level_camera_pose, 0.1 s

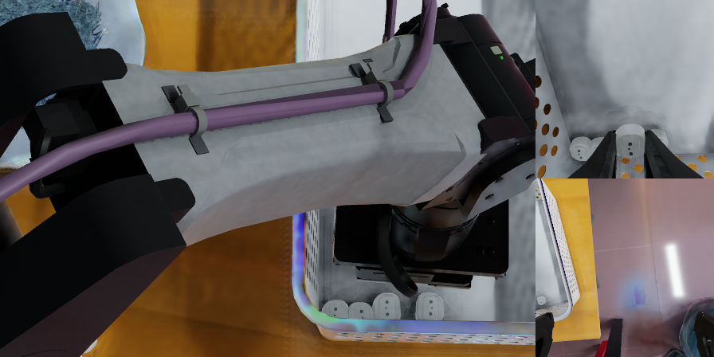R 324 470 162, 12 89 43, 96 0 -26, 90. L 90 728 207, -1 100 -2, 100 1 -8, 17. Camera 770, 0 94 34, 100 0 0
R581617290512589543596500474090 L522682302499600498600501492017

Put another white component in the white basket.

L523686302501600499600499491011
